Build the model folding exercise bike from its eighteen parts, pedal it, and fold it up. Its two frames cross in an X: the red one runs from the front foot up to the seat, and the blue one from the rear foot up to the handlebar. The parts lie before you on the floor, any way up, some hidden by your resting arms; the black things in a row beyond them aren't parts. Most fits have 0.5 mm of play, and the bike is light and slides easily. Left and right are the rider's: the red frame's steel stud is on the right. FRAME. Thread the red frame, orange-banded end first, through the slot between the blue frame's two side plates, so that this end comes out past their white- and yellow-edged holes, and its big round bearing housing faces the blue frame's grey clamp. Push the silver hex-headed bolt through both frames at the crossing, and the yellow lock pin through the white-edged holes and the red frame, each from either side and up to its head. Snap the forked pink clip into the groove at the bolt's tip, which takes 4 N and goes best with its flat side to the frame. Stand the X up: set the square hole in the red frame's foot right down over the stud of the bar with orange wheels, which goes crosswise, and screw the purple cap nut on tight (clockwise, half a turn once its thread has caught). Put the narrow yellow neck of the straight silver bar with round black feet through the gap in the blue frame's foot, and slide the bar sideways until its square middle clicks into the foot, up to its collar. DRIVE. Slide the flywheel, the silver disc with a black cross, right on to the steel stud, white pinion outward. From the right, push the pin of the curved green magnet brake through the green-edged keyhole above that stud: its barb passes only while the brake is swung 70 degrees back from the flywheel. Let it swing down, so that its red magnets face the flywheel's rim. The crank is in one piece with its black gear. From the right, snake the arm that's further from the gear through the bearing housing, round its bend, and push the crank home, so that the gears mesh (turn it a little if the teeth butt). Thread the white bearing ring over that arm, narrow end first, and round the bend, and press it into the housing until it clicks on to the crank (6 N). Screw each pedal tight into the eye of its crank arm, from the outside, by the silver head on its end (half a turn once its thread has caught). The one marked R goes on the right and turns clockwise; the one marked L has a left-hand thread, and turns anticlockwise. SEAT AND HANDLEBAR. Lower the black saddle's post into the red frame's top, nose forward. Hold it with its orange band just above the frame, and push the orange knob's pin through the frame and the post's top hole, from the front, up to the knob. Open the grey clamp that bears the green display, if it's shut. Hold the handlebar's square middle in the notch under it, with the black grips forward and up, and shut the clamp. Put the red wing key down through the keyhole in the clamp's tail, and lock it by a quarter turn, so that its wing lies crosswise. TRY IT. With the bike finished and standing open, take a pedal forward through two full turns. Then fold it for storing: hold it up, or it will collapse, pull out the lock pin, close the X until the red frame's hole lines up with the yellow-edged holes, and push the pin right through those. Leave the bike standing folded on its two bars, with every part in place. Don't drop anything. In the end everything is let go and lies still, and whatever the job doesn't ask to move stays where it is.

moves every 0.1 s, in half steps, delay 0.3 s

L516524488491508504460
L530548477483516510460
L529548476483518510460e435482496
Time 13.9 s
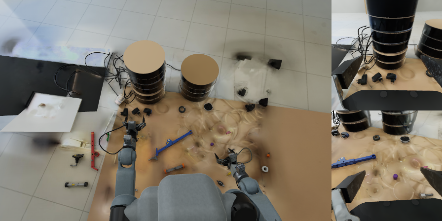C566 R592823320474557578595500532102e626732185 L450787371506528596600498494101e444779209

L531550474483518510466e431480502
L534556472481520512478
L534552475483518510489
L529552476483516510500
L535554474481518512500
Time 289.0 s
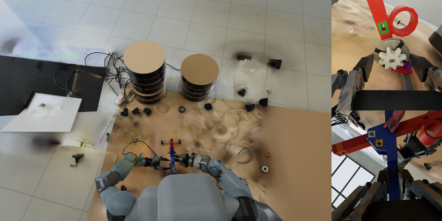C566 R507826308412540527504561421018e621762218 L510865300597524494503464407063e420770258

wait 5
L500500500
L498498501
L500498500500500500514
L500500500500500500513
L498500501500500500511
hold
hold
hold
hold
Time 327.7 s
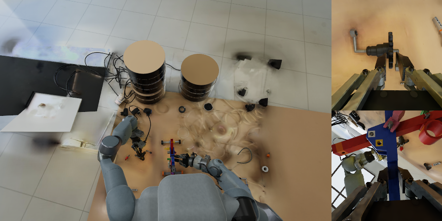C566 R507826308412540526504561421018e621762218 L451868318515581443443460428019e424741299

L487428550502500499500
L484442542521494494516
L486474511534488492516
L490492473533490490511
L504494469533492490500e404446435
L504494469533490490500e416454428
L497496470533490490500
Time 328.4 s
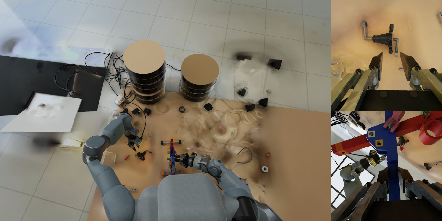C566 R507826308412540526504561421018e621762218 L446859325520588458447473419033e409730294

L499496468533490490500
L499498468533490490500
L499498468533490490500
L496500468533488490500
L495500466533488490500
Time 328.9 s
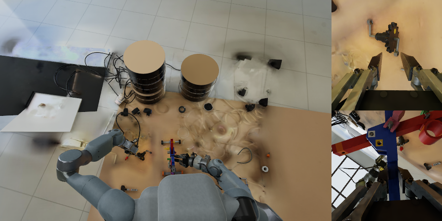C566 R507826308412540526504561421018e621762218 L444859321530595491455505411035e389720275

L492500466533488490500
L492502466532488493500
L490504467532488493500
L493502468533488490500
L488504467531488492500
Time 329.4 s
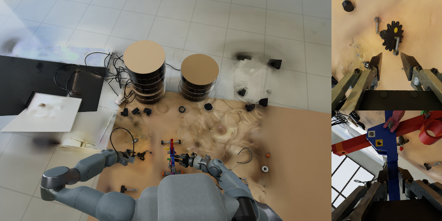C566 R507826308412540526504561421018e621762218 L442858317537590525466538414035e380717257

L485506466531488494500
L483506468532488493500
L485508466532488493500
L483510468531488494500
L484510469531488494500
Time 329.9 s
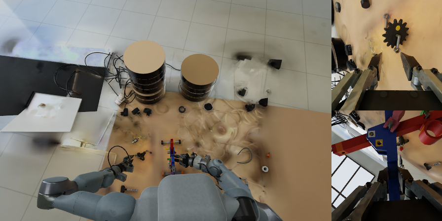C566 R507826308412540526504561421018e621762218 L440856312539573557480567428035e379720249

L484510472534488495500e524572479
L490520487520492497500e522560483
L492526499507496500500
L496514515507498500500
L501512512
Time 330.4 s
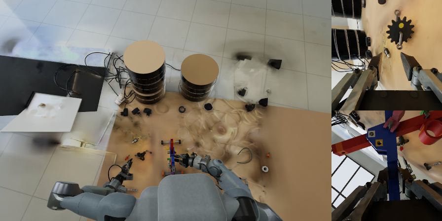C566 R507826308412540526504561421018e621762218 L438857306536550579491586449035e383733247

L502512509503498500500
L500510510504498499500
L502510509504498499500
L499508506
L500504503
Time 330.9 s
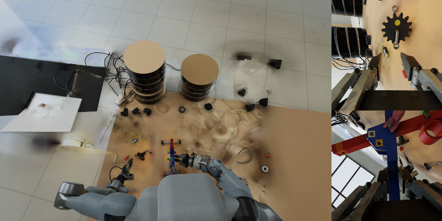C566 R507826308412540526504561421018e621762218 L438861308535546582493588453035e386739247

hold
hold
hold
hold
L504516512501500502492
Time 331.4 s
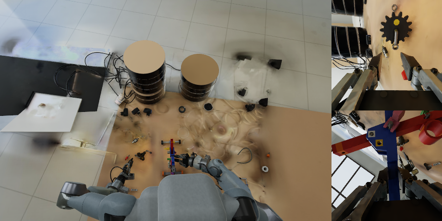C566 R507826308412540526504561421018e621762218 L438862309534545582493589454035e388742248

L506534521500500503492
L505524516498500501495
L503516518
L505518524
L509516528
L503508518
L501506514
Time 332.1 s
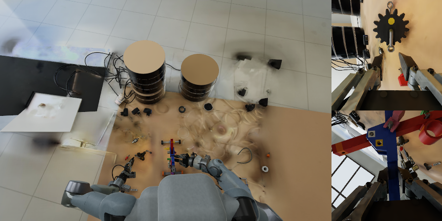C566 R507826308412540526504561421018e621762218 L439868313534546582493588454028e391746249

L502508513
L505506516
L502504513
L502504513
L504506515
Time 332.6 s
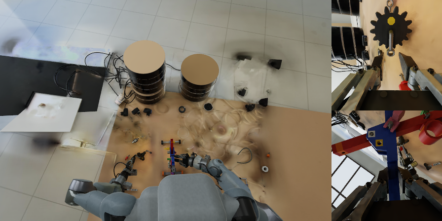C566 R507826308412540526504561421018e621762218 L441870317534546582493588454028e393749251

L504504512
L502502509
L499502506
hold
L500498503501500502472
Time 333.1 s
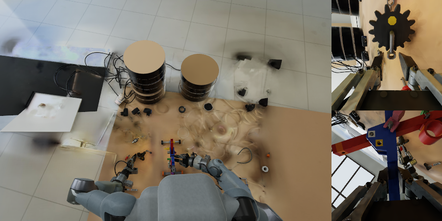C566 R507826308412540526504561421018e621762218 L442872319534546582493588454028e394750252

L501498502500500500472
L501500502500500500483
L501500502500500500485
L501500502500500500485
L501500502500500500485
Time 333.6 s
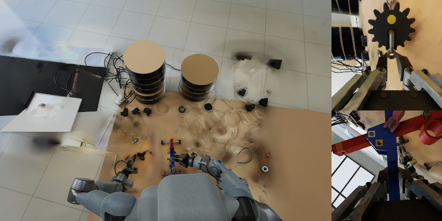C566 R507826308412540526504561421018e621762218 L442872320533546582492589454016e394749252

L500500500
L498498501
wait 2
L500452500
L500404500
L514408495487498500490
L536436485472496499490
L550454483466494498490
L548464484464494499490
L545470484464494499490
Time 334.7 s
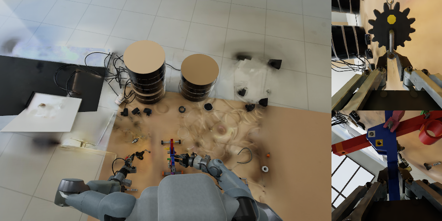C566 R507826308412540526504561421018e621762218 L441860318531553579491584447016e385736251

L544468485464494499490
L544470485463494500490
L543468490466494501490
L543470490466496501490
L539472488466496501490
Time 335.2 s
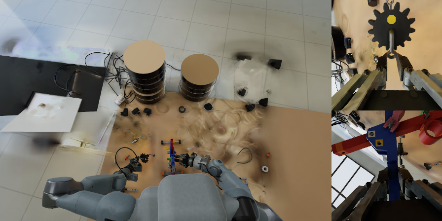C566 R507826308412540526504561421018e621762218 L451854312526578557494560420016e380723251

L538472491466494501490e504502519
L543472490466494501490e510508527
L543474490466494501490
L540474490466496501490
L536476491464496502490
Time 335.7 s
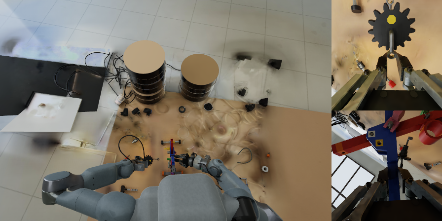C566 R507826308412540526504561421018e621762218 L459850306521594527498528404016e380721256

L532480493465494504490
L532482503480496503490
L529486508493498500490
L521490504496500501490
L514494502
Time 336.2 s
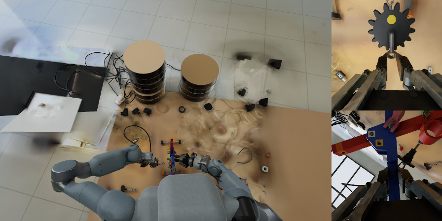C566 R507826308412540526504561421018e621762218 L469845301519598496503495400016e386723268

L511496504497500502490
L508496501e518476537
L508496504
L510494503498500501490
L514494499e517484530
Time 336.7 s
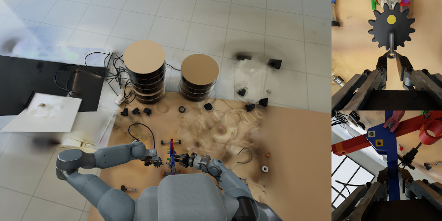C566 R507826308412540526504561421018e621762218 L475842301519598491504490401016e390718279

L507496502
hold
hold
hold
hold
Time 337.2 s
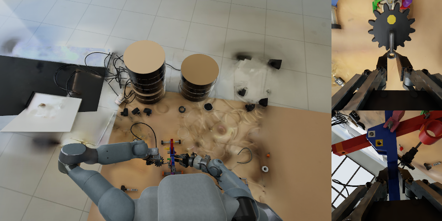C566 R507826308412540526504561421018e621762218 L477841301519598490504489401016e393715285

L506500501498502501490
L510500500
L514496502
L512496503500502500490
L517494502
L521492502e525480534
L524494502e532478539
